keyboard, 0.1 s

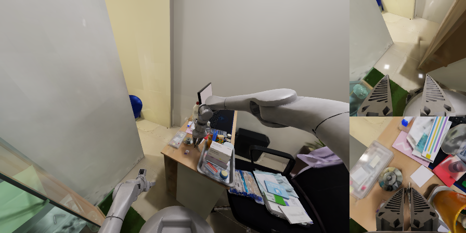R 183 620 561, -1 99 14, 100 -1 10, 20. L -213 859 368, -1 89 46, 100 2 0, 119. Base. Camera 643, 0 54 84, 100 -1 0

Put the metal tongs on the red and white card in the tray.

R> d1 f1 s2 e4 x6
